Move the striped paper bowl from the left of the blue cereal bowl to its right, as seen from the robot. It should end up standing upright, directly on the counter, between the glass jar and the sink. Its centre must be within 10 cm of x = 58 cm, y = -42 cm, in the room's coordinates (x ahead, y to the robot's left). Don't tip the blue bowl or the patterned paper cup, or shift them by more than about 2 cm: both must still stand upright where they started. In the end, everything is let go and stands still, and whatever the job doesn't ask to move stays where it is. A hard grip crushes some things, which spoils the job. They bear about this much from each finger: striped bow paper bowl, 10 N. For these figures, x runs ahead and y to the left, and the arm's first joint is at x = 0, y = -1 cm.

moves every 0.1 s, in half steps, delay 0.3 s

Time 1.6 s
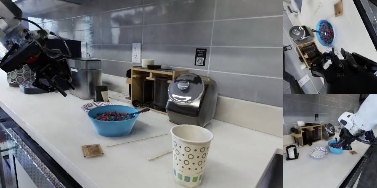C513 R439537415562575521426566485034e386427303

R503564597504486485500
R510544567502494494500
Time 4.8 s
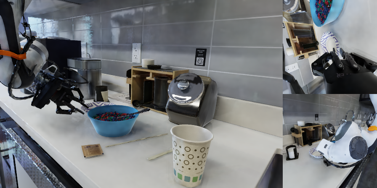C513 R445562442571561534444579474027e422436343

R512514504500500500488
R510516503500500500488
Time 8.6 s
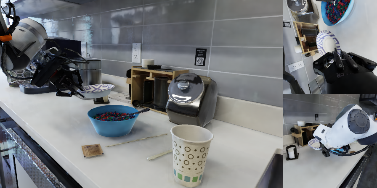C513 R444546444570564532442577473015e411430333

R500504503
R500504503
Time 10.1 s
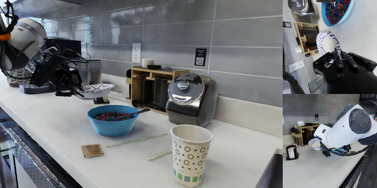C513 R444546444570564532442577472015e411430332

hold
hold
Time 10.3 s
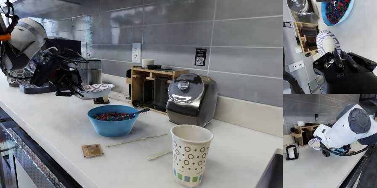C513 R444546444570564532442576473015e411430333

R514484481500506500500
R527468460500514500500
R543454439500520500500
R552442424502522497500
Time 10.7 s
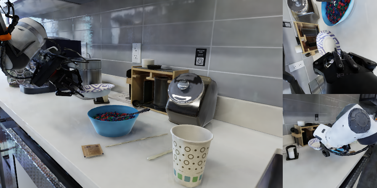C513 R444546444569565532441576473015e411430333

R554440413501522496500
R554446403502522494500
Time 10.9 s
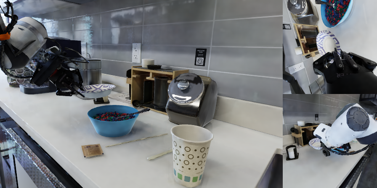C513 R445545443570566529439575475015e410429332

R556452397502524494500
R558458396501524496500
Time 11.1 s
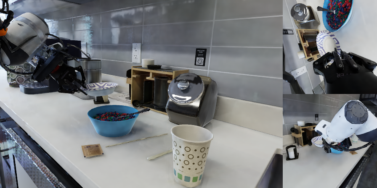C513 R449542439571566525437575478015e407428329

R546468412501518496500
R547476413501518496500
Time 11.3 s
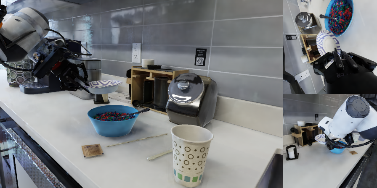C513 R453538434572566520436575482015e403427325

R551482411501518496500
R557484403500520497500
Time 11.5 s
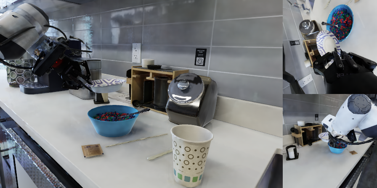C513 R457536428574566516436575486015e400426321

R548486419500516497500
R548488419501516498500
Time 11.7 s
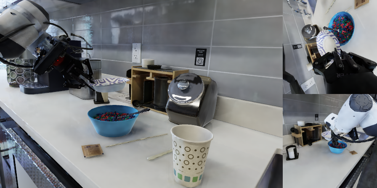C513 R460534423575565513436576489015e397426318

R552490417501516498500
R558492409501518498500
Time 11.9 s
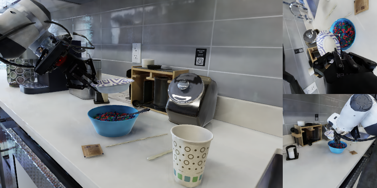C513 R465534418575565508435576492015e396426316

R548494421501514498500
R552494424501514498500
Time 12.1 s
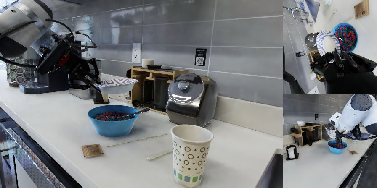C513 R468533413576565506435576495015e394426315

R554494423501512498500
R565494419500514497500
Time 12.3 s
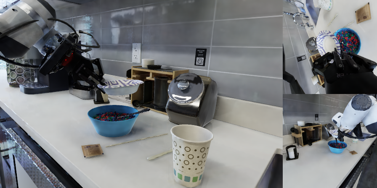C513 R473533408576565502435576498015e393426313

R553494432500510497500
R559494437500510497500
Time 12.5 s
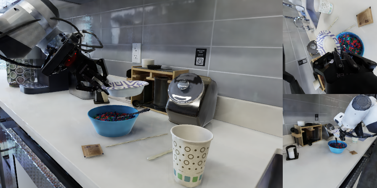C513 R477533404576565500435576500015e393426312

R565494439500508497500
R577496437500510497500
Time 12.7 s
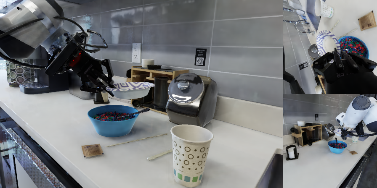C513 R482533399575566496434575503015e393426312

R564498448500506497500
R568500456500506500500
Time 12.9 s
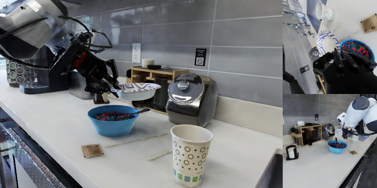C513 R486533396575566494434575505015e393425311

R573502465500506500500
R587504467500508500500
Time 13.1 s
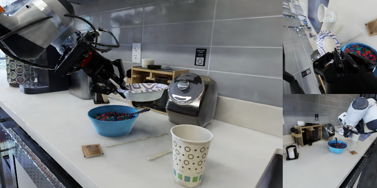C513 R492532392575565492435576507015e394425311

R575504476
R581508485499504502500
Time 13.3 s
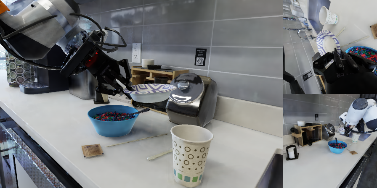C513 R496532388575565491435576508015e395425312

R586508492499504502500
R598508493
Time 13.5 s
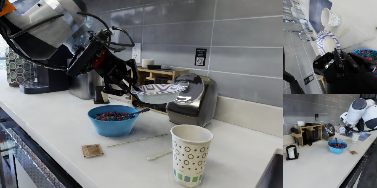C513 R502532385575565489435576510015e397425312

R582508496499502502500
R584514498500502503500
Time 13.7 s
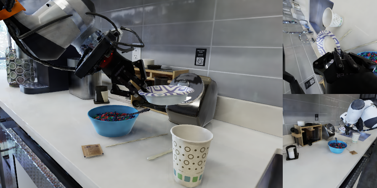C513 R507532384574566488435575511015e400425314

R587518500
R597520500502502501500
